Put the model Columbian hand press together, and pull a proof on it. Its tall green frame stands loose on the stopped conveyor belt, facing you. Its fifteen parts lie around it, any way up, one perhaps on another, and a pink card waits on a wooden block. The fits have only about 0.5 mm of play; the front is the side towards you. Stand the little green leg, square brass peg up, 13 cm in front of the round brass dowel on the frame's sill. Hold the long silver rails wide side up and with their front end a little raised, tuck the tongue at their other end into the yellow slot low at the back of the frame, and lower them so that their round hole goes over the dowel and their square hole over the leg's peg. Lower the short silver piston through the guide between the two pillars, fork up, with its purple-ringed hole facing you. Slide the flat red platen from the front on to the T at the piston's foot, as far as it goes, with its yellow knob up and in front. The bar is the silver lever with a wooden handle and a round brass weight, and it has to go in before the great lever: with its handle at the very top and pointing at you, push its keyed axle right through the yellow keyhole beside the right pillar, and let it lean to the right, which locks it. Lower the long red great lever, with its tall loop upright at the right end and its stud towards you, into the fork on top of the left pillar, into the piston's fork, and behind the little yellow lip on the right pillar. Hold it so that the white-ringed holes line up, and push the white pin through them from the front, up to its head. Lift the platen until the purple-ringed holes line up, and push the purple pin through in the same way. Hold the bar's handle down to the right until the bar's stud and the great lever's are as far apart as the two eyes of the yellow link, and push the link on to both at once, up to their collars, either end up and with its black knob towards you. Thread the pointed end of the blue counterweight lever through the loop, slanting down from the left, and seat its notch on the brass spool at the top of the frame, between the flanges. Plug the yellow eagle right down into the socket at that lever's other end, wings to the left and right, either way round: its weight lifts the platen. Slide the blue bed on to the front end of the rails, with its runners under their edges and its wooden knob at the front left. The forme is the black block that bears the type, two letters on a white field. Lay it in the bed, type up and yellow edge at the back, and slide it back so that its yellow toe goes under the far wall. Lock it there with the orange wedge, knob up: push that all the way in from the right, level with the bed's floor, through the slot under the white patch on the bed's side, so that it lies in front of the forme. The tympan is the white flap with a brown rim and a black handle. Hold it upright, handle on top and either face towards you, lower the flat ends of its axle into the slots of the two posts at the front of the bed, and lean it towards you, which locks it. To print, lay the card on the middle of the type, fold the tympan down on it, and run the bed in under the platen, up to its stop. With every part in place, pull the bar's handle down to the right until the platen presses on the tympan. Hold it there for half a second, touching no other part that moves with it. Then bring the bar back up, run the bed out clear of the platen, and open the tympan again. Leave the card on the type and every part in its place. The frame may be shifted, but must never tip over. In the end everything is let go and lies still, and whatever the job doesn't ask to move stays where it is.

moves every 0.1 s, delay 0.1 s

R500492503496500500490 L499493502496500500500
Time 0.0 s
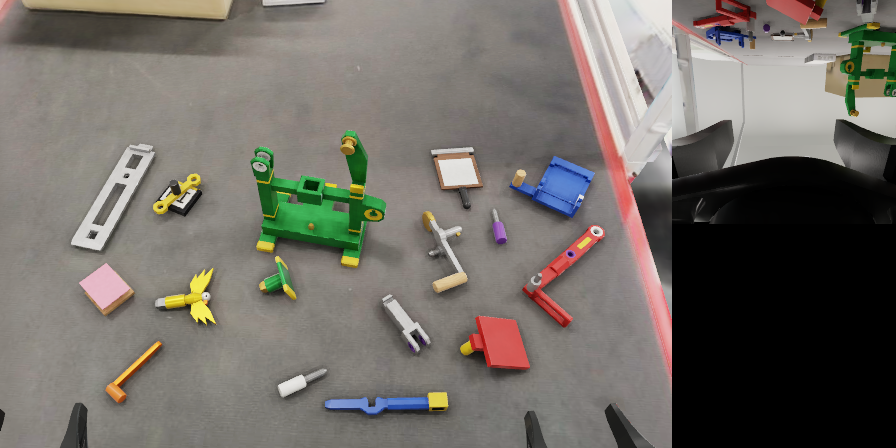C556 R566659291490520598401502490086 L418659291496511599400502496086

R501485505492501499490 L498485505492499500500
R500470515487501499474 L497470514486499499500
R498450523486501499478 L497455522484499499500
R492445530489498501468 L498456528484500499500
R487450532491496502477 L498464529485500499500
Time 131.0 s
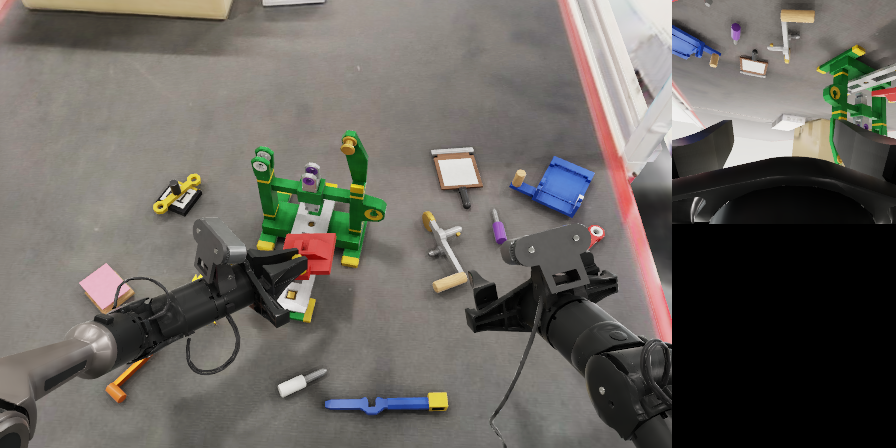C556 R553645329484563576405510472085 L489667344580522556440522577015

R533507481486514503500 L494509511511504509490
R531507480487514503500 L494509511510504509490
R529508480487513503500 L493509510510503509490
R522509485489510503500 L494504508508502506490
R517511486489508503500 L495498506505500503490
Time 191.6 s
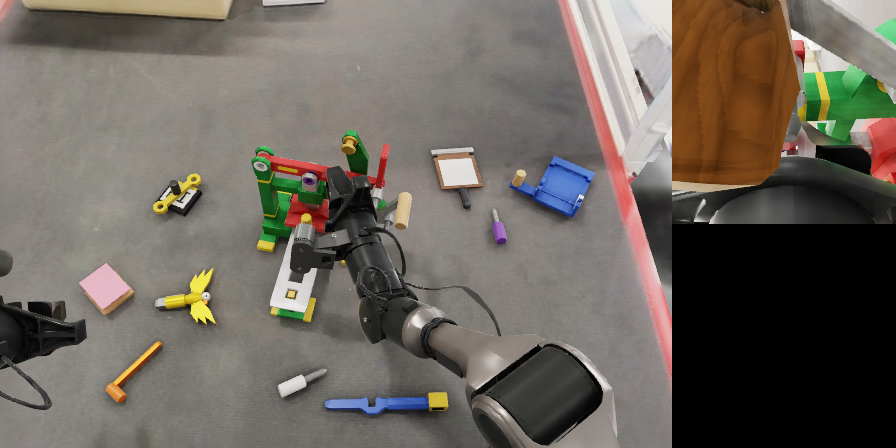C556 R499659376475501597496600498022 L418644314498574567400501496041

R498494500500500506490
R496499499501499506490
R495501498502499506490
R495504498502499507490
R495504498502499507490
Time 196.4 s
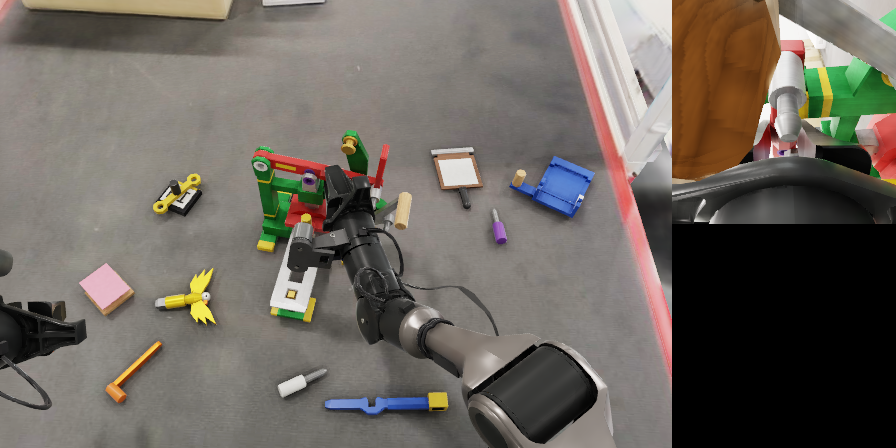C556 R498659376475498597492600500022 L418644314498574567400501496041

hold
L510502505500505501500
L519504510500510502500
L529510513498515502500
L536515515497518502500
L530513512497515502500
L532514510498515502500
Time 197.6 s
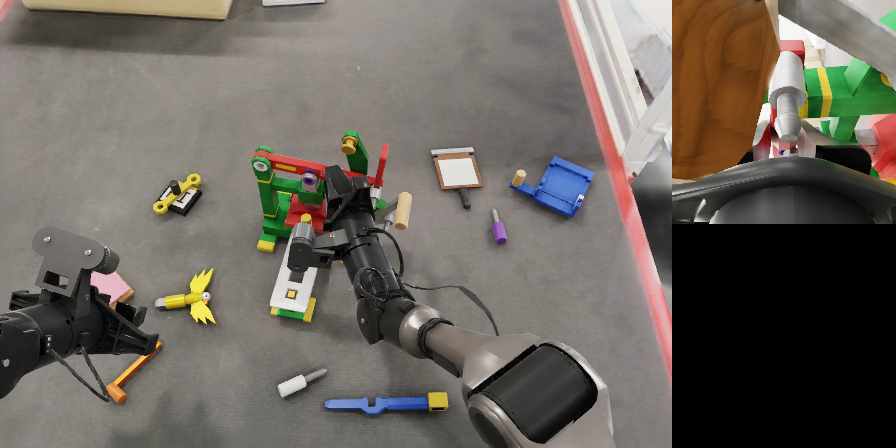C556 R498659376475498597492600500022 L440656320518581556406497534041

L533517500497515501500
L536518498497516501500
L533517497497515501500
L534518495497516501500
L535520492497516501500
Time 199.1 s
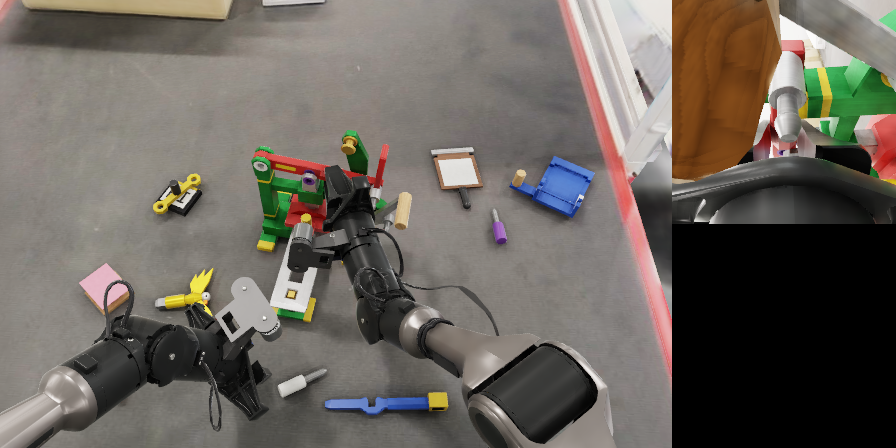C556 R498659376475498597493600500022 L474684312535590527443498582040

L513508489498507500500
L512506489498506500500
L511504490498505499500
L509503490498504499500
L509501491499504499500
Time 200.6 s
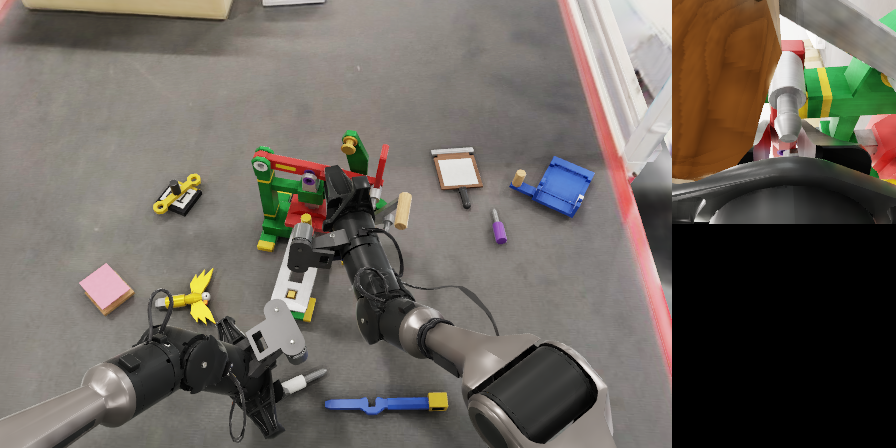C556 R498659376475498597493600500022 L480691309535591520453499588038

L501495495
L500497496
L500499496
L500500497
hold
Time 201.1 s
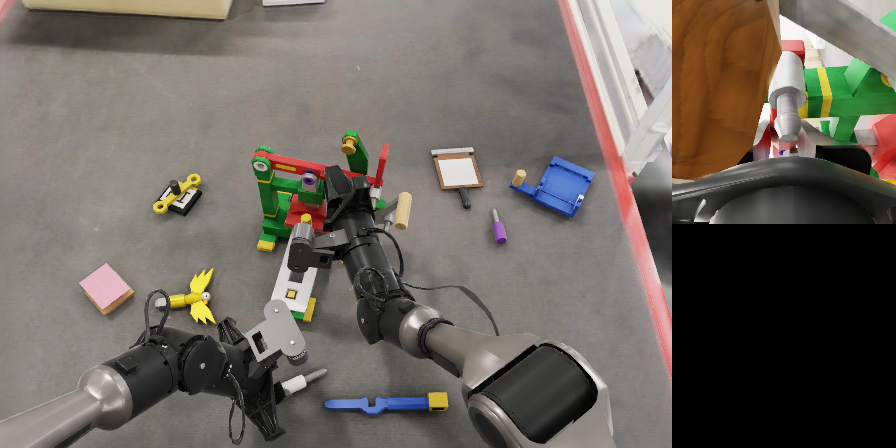C556 R498659376475498597493600500022 L481689308536591519453500588038

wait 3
L500508502500499501500
L501513504
L501513505
L503514506
L504513506
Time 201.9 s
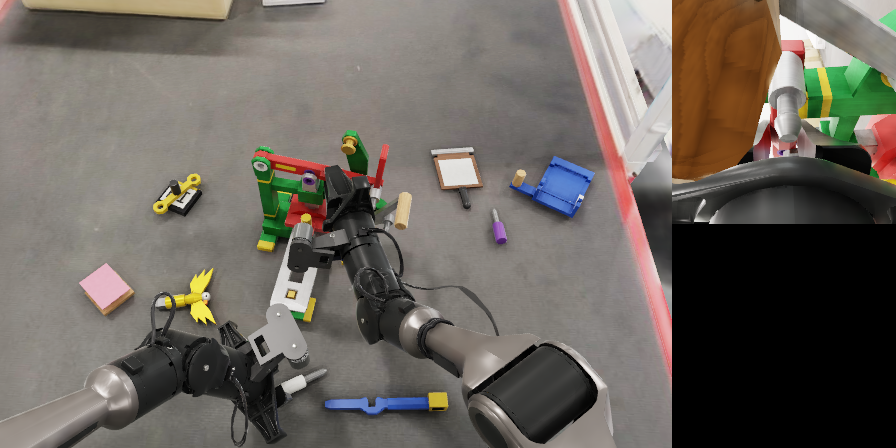C556 R498659376475498597493600500022 L481692308535592518453501588038

L504513506
L504512506
L503509505
L504507505
L505507504
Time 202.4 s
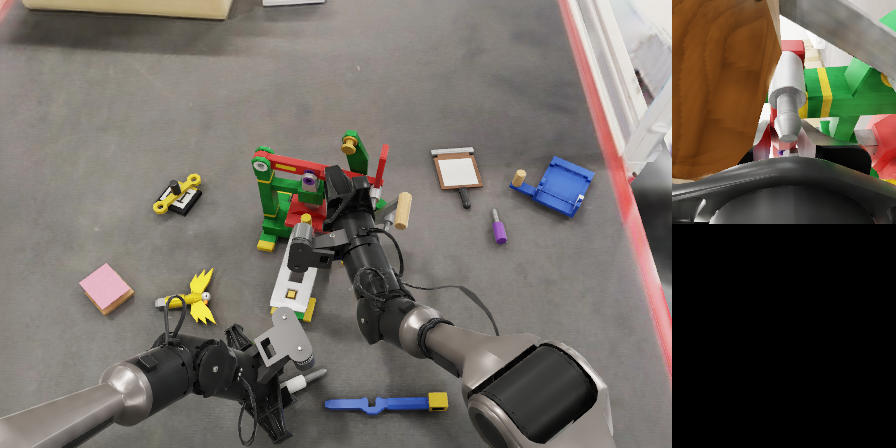C556 R498659376475498597493600500022 L482696308535592518453501588038

L506508505
L505506505
L503503505
L502500506
L502500506
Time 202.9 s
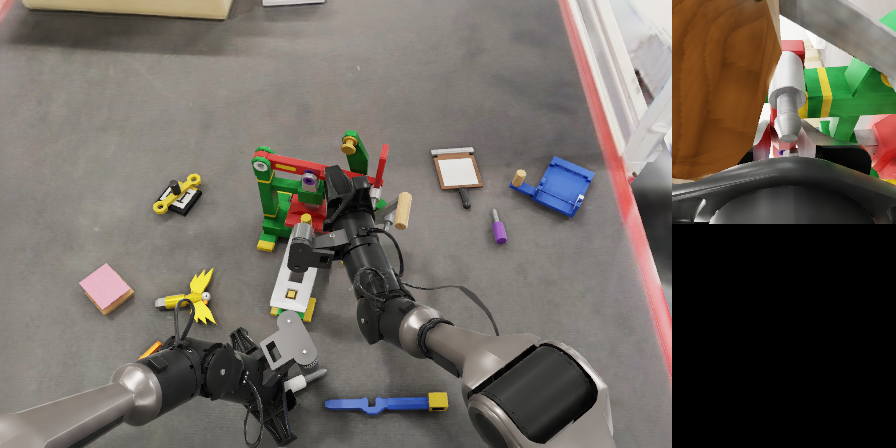C556 R498659376475498597493600500022 L483698308535592518453501588038

L502500505
L502500505
L502500505
L501499504
L501499503
L501499502
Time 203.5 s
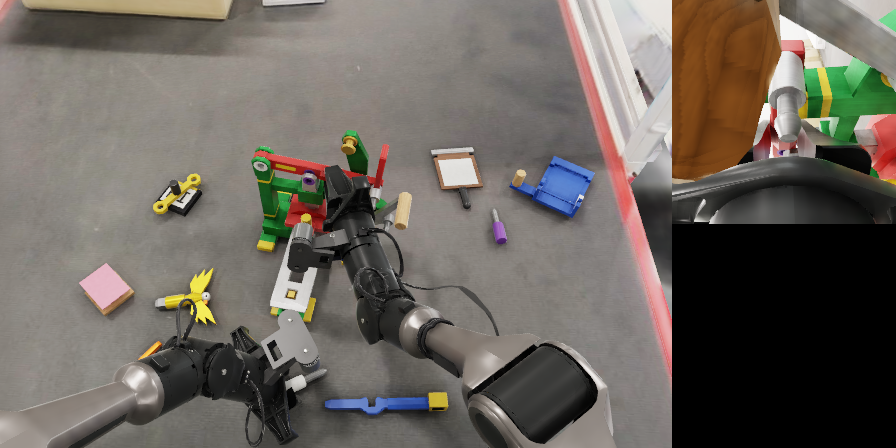C556 R498659376475498597493600500022 L484699309535592519453500588038

hold
hold
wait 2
L500500500500501500462
L500500500500501500462
L500500500500500500478
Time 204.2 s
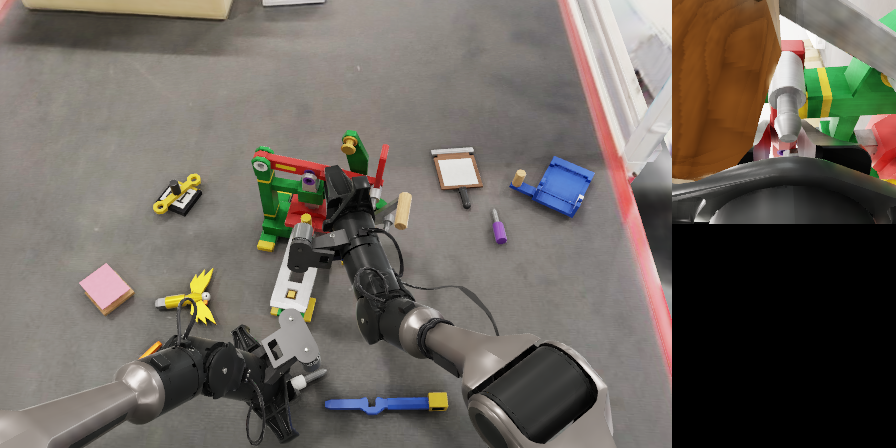C556 R498659376475498597493600500022 L484698309536591519453500588016

L499500500500500500485
L499500500500500500485
L499500500500500500485
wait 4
L501489500501500499490
L502478501502501499490
L499466502501499498490
L494457502500497498490
L487462499497493497490
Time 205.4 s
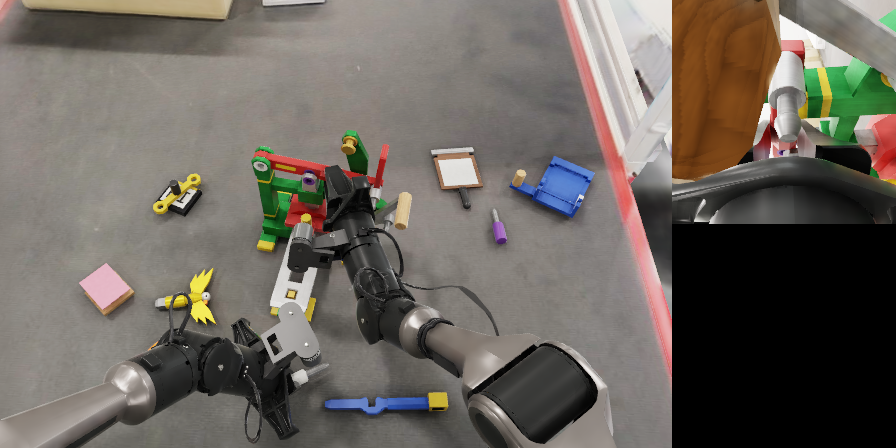C556 R498659376475498597493600500022 L485692310537590521454499589016

L482468497495490496490
L479475495494489495490
L479476494494488495490
L473468491493485492490
L467461487491481490490
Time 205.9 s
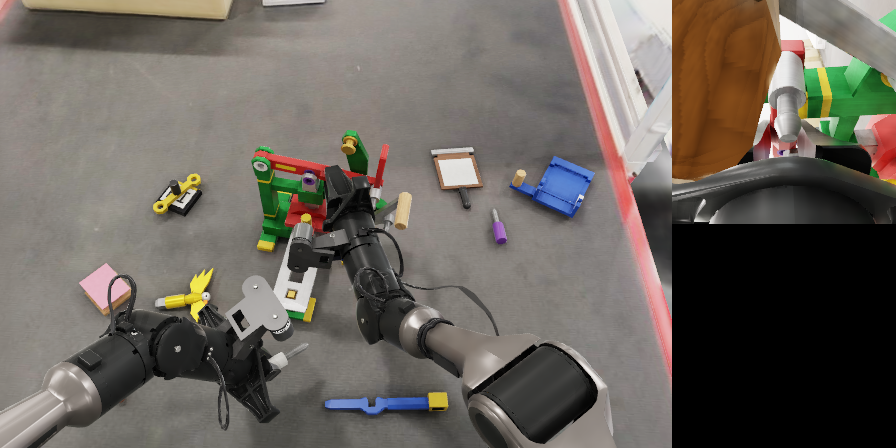C556 R498659376475498597493600500022 L477677310541589523441506581016

L471457495492479488490
L480457505492479486490
L493468521492481487490
L502478533493482487490
L505488532493485489490
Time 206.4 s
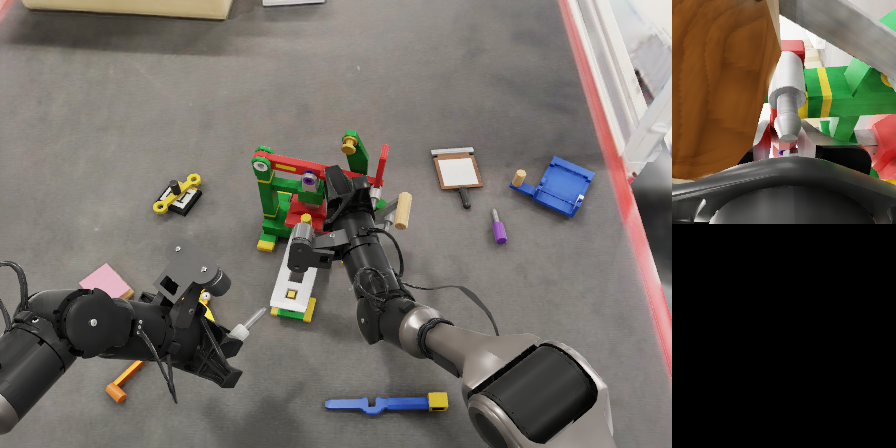C556 R498659376475498597493600500022 L469662313547584528425521563016

L505492534493486489490
L505490537494487489490
L506487540495486488490
L504487541496486487490
L503488542496486487490
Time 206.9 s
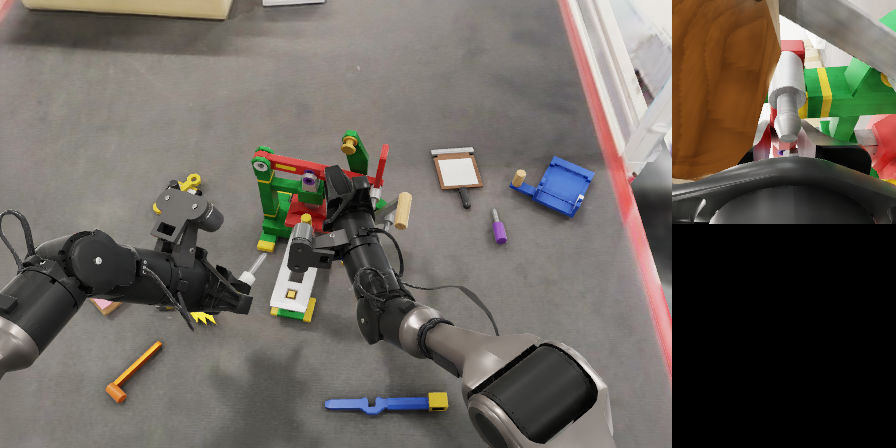C556 R498659376475498597493600500022 L471658331552579533418536545016

L501488541496486487490
L499489542496486488490
L497491539496487488490
L497492535497488489490
L498492527498490491490
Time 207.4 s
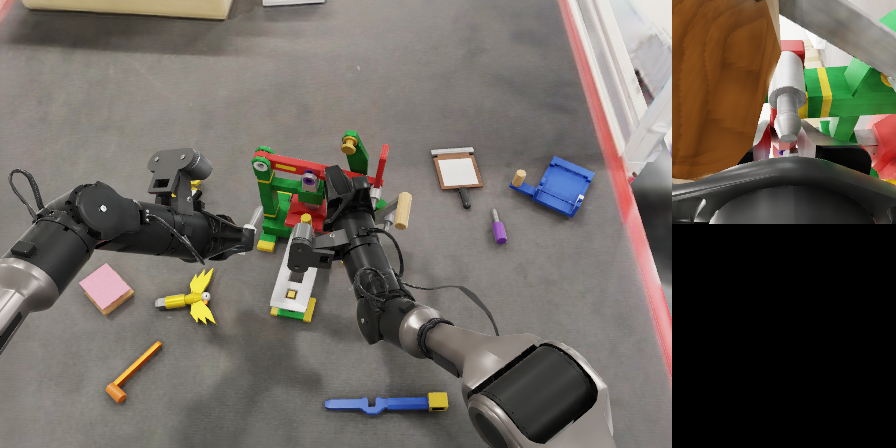C556 R498659376475498597493600500022 L470657347555575538417548527016

L500492522499493493490
L500492519499494494490
L500492517500495494490
L500492513500496495490
L501491511500497495490
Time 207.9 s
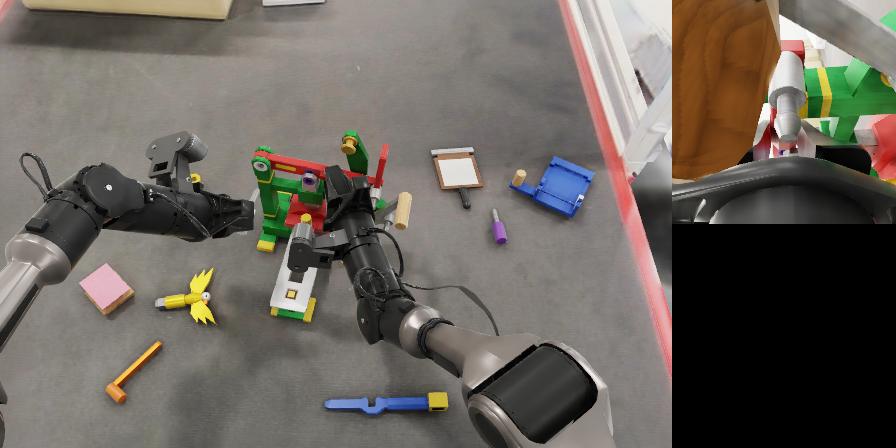C556 R498659376475498597493600500022 L469659354555574539417552520016

L501490511500497496490
L501490510500497496490
L501490508500497496490
L501490505500498496490
L501488502500499496490
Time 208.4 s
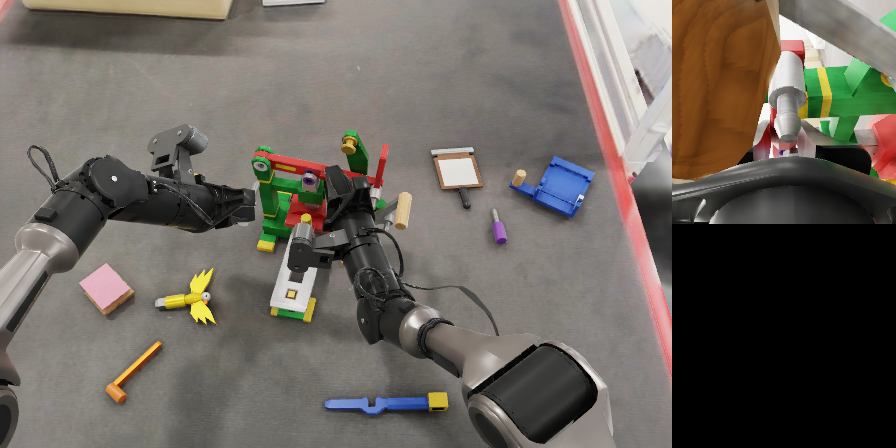C556 R498659376475498597493600500022 L469661358555573539417553517016

L501487500501499497490
L502487499501499497490
L502487499501499497490
L502487499501499497490
L502487499501500497490
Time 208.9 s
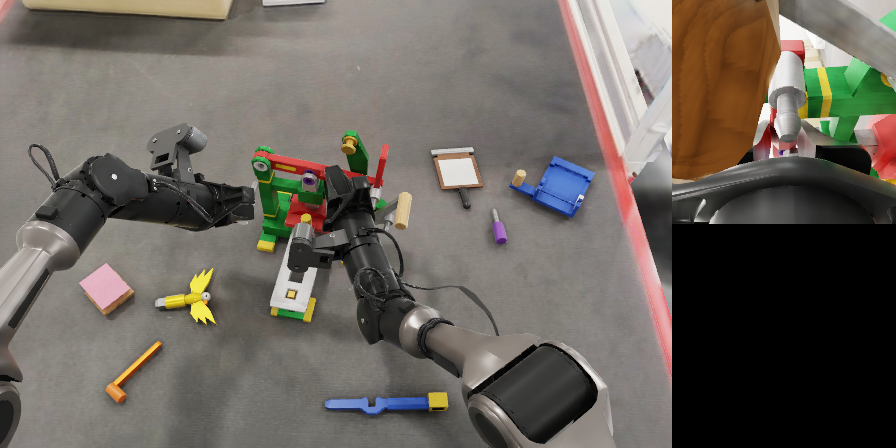C556 R498659376475498597493600500022 L469661359555573539417554516016

L502489499
L501492499
L500496499
hold
hold
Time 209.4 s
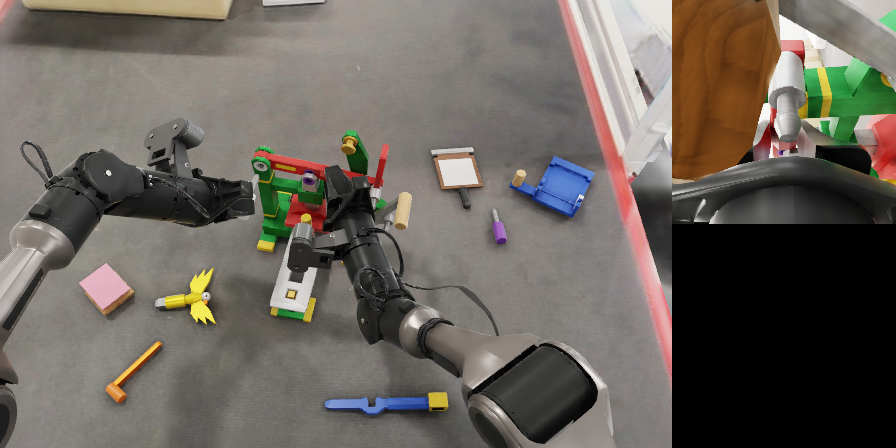C556 R498659376475498597493600500022 L469657358557572540419556516016

hold
hold
R501499500
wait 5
L500506502499500501490
L500511505498500502490
L500511505
L502510507
L503507508
L503505507
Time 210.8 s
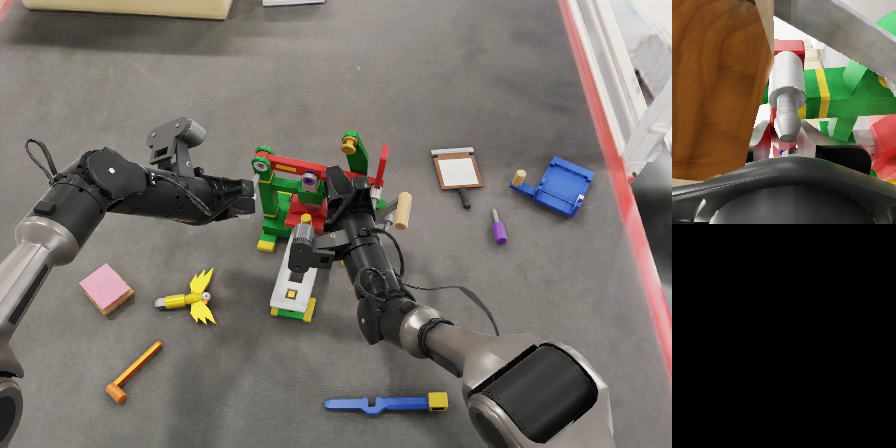C556 R498659376475499597493600500022 L469659360557572540418555516016

L503499505500500500490
L503493505501500499490
L503494504
L502498502
L502503501
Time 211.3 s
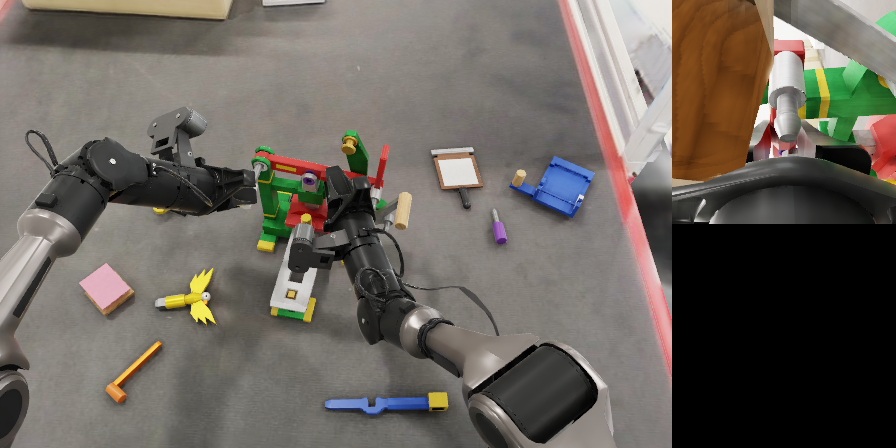C556 R498659376475499597493600500022 L470657363557571541419555518016

L502504500
L502504500
L502504500
L501503500
L501502500
hold
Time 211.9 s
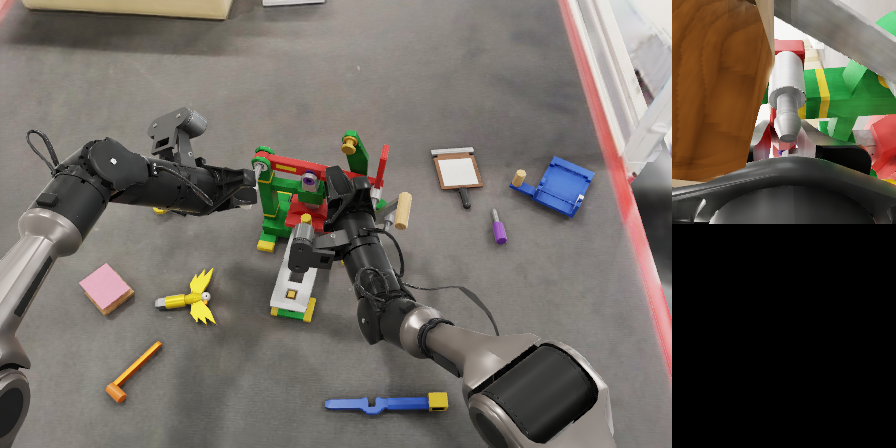C556 R498659376475499597493600500022 L470657363557571541419556517016

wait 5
L501498501
L502496502500501500490
L502497503
L502498502
L501497504
